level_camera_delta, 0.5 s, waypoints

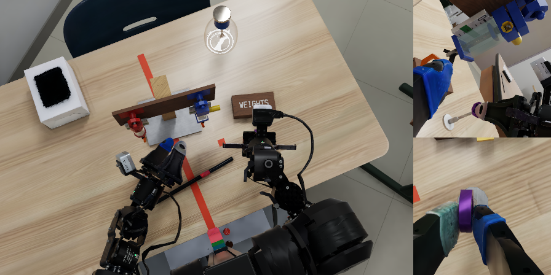R 125 988 243, 2 86 51, 100 0 -2, 6. L -65 888 203, 48 -8 87, 41 -86 -30, 69. Camera 1105, 0 97 23, 100 0 0

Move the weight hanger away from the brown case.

R472511434500503501494 L500500500500500500501
